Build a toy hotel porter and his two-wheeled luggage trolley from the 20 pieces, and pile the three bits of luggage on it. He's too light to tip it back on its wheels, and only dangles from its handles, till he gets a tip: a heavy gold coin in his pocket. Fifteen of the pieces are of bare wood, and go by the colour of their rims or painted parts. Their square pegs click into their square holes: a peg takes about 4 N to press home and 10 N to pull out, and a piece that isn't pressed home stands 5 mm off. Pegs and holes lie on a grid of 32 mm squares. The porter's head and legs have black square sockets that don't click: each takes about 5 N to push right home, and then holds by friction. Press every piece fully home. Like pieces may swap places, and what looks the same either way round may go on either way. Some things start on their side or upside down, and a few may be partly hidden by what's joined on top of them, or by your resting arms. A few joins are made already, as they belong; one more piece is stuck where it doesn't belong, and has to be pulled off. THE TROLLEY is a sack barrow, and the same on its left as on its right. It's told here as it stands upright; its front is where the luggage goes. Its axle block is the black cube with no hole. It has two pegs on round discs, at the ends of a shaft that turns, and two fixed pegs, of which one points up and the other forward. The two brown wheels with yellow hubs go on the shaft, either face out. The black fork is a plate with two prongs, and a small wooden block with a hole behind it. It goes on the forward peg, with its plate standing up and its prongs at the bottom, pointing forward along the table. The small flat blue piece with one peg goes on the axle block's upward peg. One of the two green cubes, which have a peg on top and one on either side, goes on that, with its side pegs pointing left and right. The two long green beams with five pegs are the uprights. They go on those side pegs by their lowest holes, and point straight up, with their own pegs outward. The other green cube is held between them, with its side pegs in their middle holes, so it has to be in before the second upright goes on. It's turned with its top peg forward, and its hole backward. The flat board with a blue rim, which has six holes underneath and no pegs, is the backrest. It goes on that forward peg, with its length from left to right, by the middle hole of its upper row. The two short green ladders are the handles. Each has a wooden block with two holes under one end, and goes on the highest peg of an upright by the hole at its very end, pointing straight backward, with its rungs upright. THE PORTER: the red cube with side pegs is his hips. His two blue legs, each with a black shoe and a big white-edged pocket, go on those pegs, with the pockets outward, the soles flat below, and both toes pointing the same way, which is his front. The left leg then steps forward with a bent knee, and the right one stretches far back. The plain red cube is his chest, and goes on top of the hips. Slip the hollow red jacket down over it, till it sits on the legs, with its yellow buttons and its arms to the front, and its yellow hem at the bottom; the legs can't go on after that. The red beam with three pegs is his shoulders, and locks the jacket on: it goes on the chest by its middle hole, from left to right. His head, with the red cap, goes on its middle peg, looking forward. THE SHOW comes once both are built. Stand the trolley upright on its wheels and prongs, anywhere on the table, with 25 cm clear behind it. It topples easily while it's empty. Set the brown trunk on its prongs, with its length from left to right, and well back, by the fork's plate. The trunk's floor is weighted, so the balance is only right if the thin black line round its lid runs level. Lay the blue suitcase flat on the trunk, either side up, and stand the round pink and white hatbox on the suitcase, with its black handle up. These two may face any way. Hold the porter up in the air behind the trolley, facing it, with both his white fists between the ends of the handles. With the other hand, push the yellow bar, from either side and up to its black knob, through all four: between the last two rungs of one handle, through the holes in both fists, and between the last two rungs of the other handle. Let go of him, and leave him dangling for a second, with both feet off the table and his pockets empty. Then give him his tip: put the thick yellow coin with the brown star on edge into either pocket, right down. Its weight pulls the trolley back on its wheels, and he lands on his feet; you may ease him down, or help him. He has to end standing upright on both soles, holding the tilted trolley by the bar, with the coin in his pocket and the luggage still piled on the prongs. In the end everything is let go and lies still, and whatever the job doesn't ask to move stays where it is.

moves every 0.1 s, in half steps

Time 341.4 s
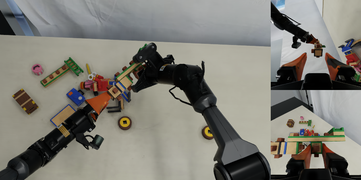C562 R503684363449571549568499573031 L479679336570503571478596518060

hold
L508502508502500498500
L515506517
L519502523
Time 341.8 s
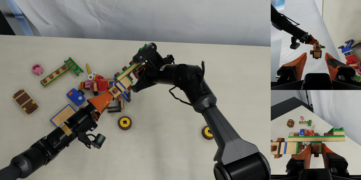C562 R503684363449571549568499573031 L480681338570503571478596518060

L517496523
L515494519
L513496515504498498500
L509496510
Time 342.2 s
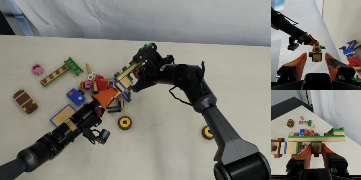C562 R503684363449571549568499573031 L483681341570503571478596518060

L509494510
L509492510
L511494511
L507494510
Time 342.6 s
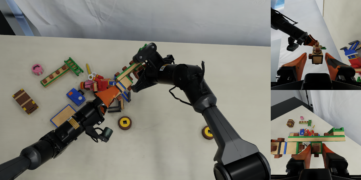C562 R503684363449571549568499573031 L485681343570502572479596518060

L504496508
L502496504
L500496502
L500496502504500500460
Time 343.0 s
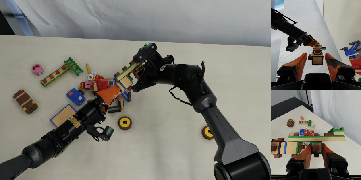C562 R503684363449571549568499573031 L485681343570502572479596518053

L498496502504500500460
L498496500504500498460
L498496500502500500460
L498496500502500500460
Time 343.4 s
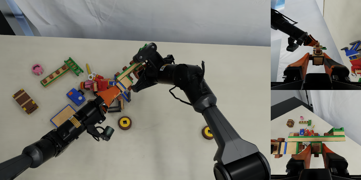C562 R503685363449571549568499573031 L485681343570501571479596519042

L498496500502500500460
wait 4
R500500500500500500516
R500500500500500500516
R500500500500500500514
hold
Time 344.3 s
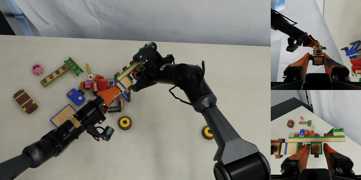C562 R503684363449570549569499573045 L486681343570501571479596519042

hold
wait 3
R509490489 L483480515504494496490
R519478481 L466462530508488494490
R521482477500496492500 L450444539512484491490
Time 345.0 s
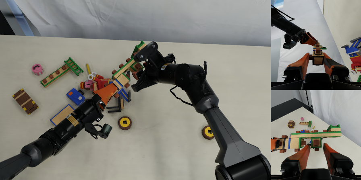C562 R504681362448569550568499573045 L482680346567500574478596519042

R519494477499492484500 L446428539515482489490
R515508479497490478500 L446422537517484489490
R501524490499488474500 L446422535518484491490
R488534499500486472500 L442422533518482491490
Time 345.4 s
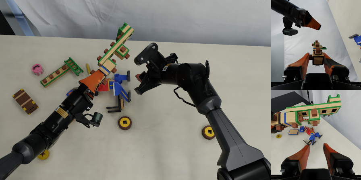C562 R506681360453574548564492576045 L473670353559492580480595525042

R476546505500484470500 L441420529518482491490
R482544505499488478500 L461440518514488493490
R484546507499490476500 L457440518514488493490
R480546509501488474500 L449436519514486493490
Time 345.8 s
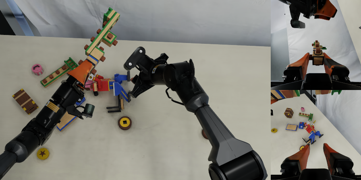C562 R502686361458579545557484581045 L465662357553484584480593530042

R477550513502486472500 L437426521518482491490
R484540507501490478500 L457440512514488493490
R484542507501490478500 L456440508514488493490
R480544507503490474500 L446434509516486493490
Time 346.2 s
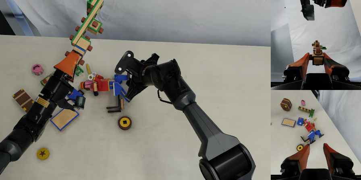C562 R498692362465583544549476584045 L457655359546478586480592534042

R477548511504488470500 L434424510518482493490
R486538507503490478500 L454438506514488495490
R484540507503490478500 L454438500516488495490
R480542507505488476500 L446434501516486495490
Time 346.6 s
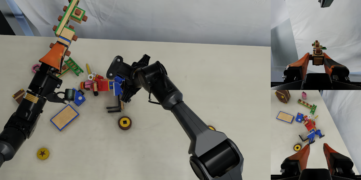C562 R494697363472585544541469586045 L448647361538471588478590539042

R479544511508488472500 L440430499518484495490
R471554512510484465511 L438424495518484495490
R461558512512482459511 L440424493518484495490
R457560512516480457506 L460444492514490495490
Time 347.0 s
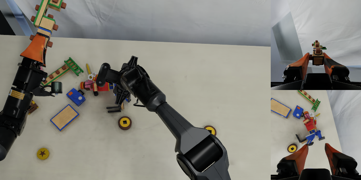C562 R488704366482586548526457587055 L438638361529463588476586544042

R454558510518480457500 L480464495508494498490
R454556510520480459500 L494480496
R456548508518482461500 L498482496
R470534508514488471500 L498482496
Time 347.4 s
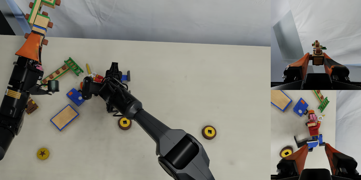C562 R479712366493584555505446584055 L437636361528462588475586545042

R478528505513492475500 L498482496
R482522505513492479500 L498486498
R482520505513492479500 L498494500
R484520503511494481500
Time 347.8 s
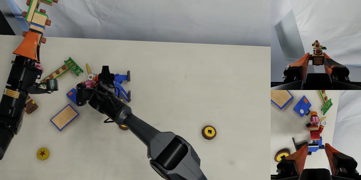C562 R474715367497580560494440580055 L436634361527460587476585547042

R492514502507496488500
R498514506504498492500
R503516510504500492500
R501518512504500492500
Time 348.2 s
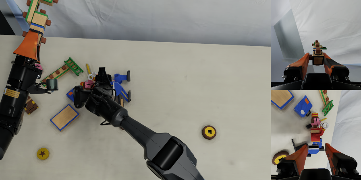C562 R473717367499579562491439578055 L436634361527460588476585546042

R503522512504500492500
R503520510504500492500
R502514506502500494500
R502508504
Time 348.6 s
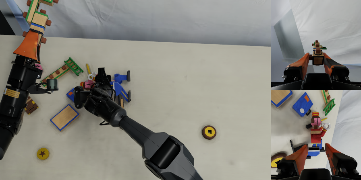C562 R473719368500578562490438578055 L436634361527460588476585546042

R502504502
R502506502
R502506502
R504506502
R504506500
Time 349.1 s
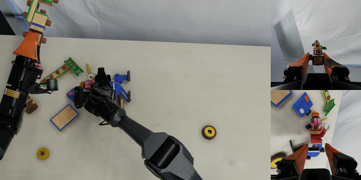C562 R472719369500578562489438578056 L436634361527460588476585546042

R504504500
hold
hold
hold
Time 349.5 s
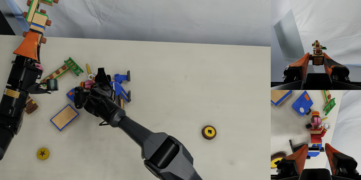C562 R473720369501578563489438577056 L436634361527460588476585546042

R502512508
R503522518500498502500
R501528524
R502524530
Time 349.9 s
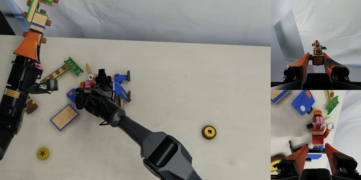C562 R473724370502579562488439578056 L436634361527460588476585546042

R502518530
R499512526
R497504520
R497502518
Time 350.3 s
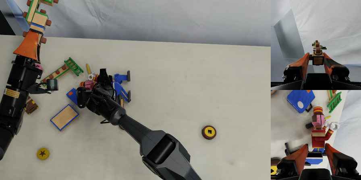C562 R474727372502579562488439578056 L436634361527460588476585546042

R495502518
R497506520
R497506518
R499504516
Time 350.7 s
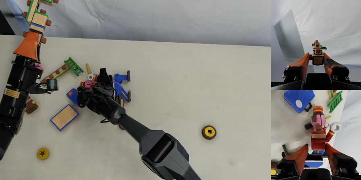C562 R474729374502578562488439578056 L436634361527460588476585546042

R497500514
R497496514
R497496512
R499496510500498504460
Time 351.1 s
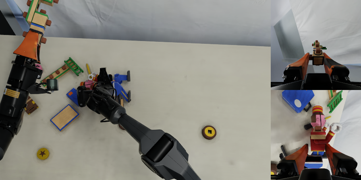C562 R473729374502578562488438578049 L436634361527460588476585546042

R498496508500500504460
R498496508500500504460
R500500506500500504462
R500500504500500504462
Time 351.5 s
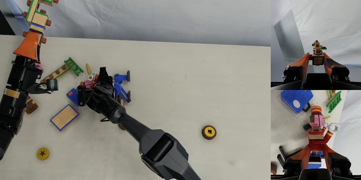C562 R473728375501578563488438577039 L436634361527460588476585546042

R500500504500500504462
hold
hold
hold
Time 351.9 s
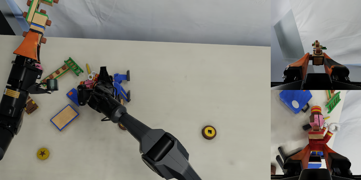C562 R473728375500578563489438577039 L436634361527460588476585546042

hold
hold
hold
R502480500
R502460500
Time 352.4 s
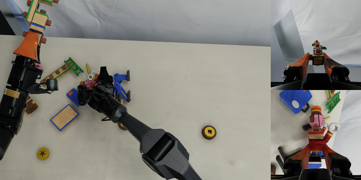C562 R473728375500578562489438578039 L436634361527460588476585546042

R517434521504506504490
R532410544510510507490
R546416566517514513490
R554434575521516515490
